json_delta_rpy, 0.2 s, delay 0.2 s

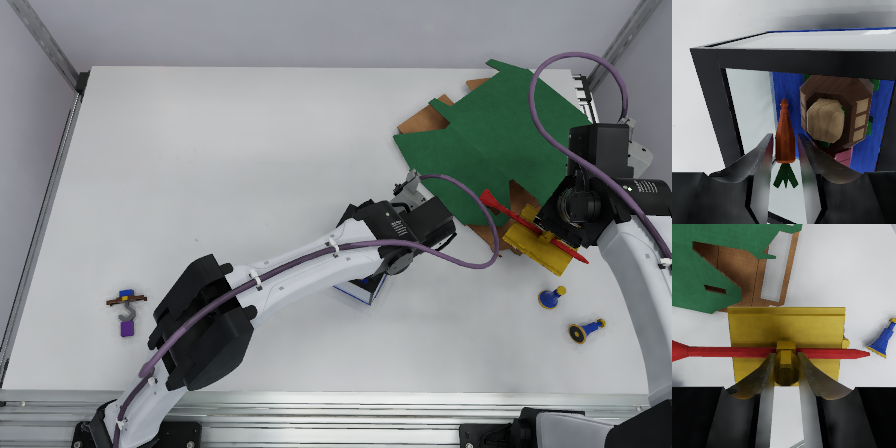R 316 -350 173, 40 -31 -86, -63 -78 -1, 19. L 304 -24 72, 51 18 -84, -47 -76 -44, 16. Camera 1 -7 860, 42 0 -91, 1 -100 0

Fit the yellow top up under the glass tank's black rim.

{"right": {"grip": 0.00}, "left": {"grip": 0.00}}
